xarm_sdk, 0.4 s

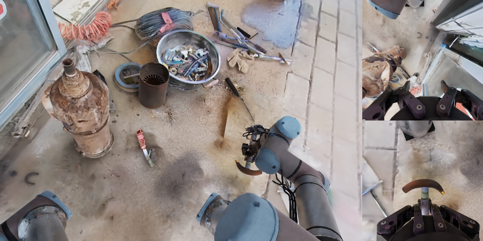R 326 -468 73, 0 0 -100, 36 93 0, 24. L 371 436 414, 47 0 -88, 3 100 1, 88. Camera 3 4 999, 46 -17 -87, -4 -98 17
right.set_servo_cartesian([326.4, -468.4, 73.0, 179.8, -0.2, 158.9])
right.set_gripper_position(237)
left.set_servo_cartesian([370.7, 436.4, 413.6, 179.1, 28.1, 177.8])
left.set_gripper_position(850)

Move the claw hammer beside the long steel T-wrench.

right.set_servo_cartesian([316.3, -507.8, 24.7, 179.8, -0.2, 160.9])
right.set_gripper_position(0)
